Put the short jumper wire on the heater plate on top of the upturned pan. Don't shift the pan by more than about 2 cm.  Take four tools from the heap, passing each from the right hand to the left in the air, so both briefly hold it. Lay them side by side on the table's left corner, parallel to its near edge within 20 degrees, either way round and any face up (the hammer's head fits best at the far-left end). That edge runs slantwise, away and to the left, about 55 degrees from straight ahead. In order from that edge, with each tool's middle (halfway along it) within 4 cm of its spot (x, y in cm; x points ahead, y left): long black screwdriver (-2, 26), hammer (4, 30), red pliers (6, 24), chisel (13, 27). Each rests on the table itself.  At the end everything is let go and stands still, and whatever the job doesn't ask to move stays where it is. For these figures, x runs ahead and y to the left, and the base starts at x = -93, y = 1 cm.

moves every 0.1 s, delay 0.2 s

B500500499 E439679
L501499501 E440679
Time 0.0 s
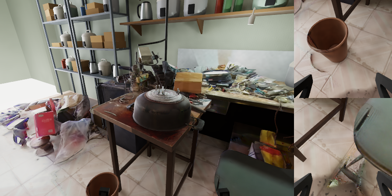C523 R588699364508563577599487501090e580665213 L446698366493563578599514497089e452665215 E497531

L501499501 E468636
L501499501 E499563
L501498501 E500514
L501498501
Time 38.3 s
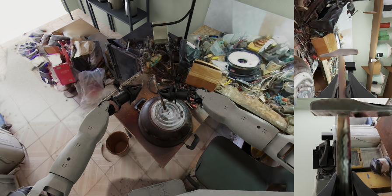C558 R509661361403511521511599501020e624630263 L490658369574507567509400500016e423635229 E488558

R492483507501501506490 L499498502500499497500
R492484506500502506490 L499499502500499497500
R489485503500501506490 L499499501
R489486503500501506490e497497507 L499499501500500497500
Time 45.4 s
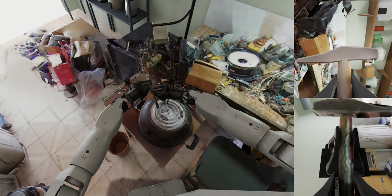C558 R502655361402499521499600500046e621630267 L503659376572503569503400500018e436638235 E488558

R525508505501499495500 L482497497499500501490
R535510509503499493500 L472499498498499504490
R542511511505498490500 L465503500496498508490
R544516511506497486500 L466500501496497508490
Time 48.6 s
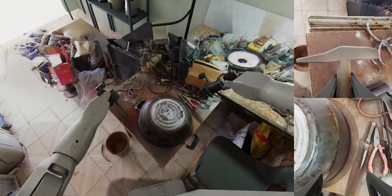C558 R575691374447584510560529575060e648596282 L439704375489587548574475562018e426630245 E488558

R516525505507497489500 L497508508497498508490
R516526505508496488500 L497509508496498509490
R510517502505498493500 L504501508499500503490
R508515503504498494500 L505500508499500503490e514500508
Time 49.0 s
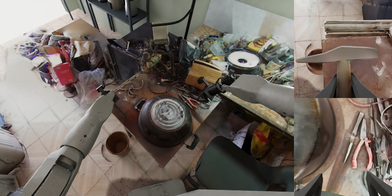C558 R580699374457589514558516580060e647597283 L435710375477588541574488567018e431629250 E488558

R509515504505498493500 L503501507499500503490e515500509
R509516503505498492500 L503504505498499504490
R507514501504499494500 L507503504
R507513501504499495500 L505500506500500502490
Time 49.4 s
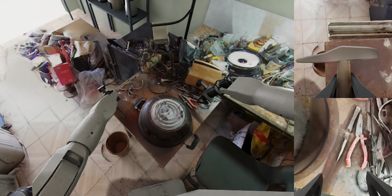C558 R581703375462591516556509582060e645598283 L434713375471588538573495568018e435629253 E488558

R508513502503499495500 L505499507500500502490
R509514501503499494500 L503498508499500503490
R507513501504499494500 L504498508499500503490
R506509501503499496500 L505495508
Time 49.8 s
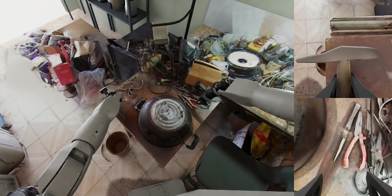C558 R581706375466592518555504583060e644599284 L434717374467588535572500569018e438629255 E488558

R507507501502500497500 L505494507
R507505501 L504493506
R507505501 L503493506
R507505501 L503493506
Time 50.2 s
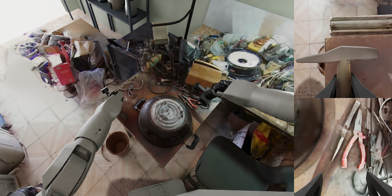C558 R581707375468593519554501584060e644600284 L435717375465587534572502569018e440629257 E488558

R507505501 L503493506
R505504500 L503494505
R503502499 L503496503
L503497502
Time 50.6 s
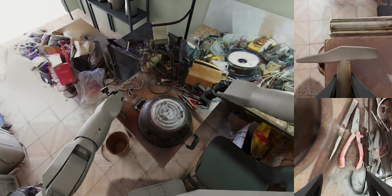C558 R582708376469593521555499584060e644600284 L435716376465587535572501569018e440629257 E488558

L501498501
hold
hold
R499505500500500500470 L501502501
R499510500500500501470 L502505503500501500490
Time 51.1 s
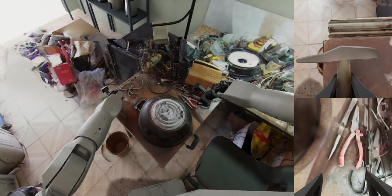C558 R583708375469593521555499584060e643600284 L435716376466587535573501569018e441628258 E488558

R498521498500500501483 L502511504
R496528497 L502515505501502500490
R496520496 L502510503
R495517497 L502509501
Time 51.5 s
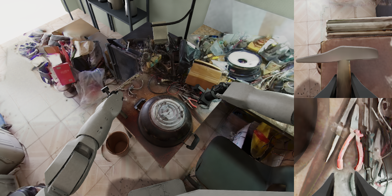C558 R583715376469592522555499584029e641603284 L435719378466587536573500568018e443628259 E488558

R496516500 L501509501
R500517501500499500500 L500509502
R497514499 L500507502500501500490
R496509498 L500504502
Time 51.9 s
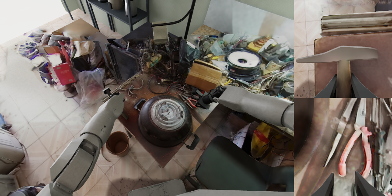C558 R582722376469592522554498584029e636607285 L436723378466587536574501567018e446627262 E488558

R498506499 L500502501
R500506500 L499503500
R501507500 L499504500
R499507499 L500504500
